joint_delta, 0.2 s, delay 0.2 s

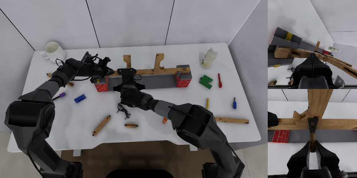R joints 57 130 -96 -45 45 79, 388 63 88, 62 4 -78, 7 -100 1, 15. L joints -6 106 -70 -58 40 3, 431 150 141, 39 -59 -71, 40 -59 71, 0. Camera -5 23 834, 44 2 -90, 1 -100 -2

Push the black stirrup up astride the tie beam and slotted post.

R501491495495511507485 L501506498514507492500
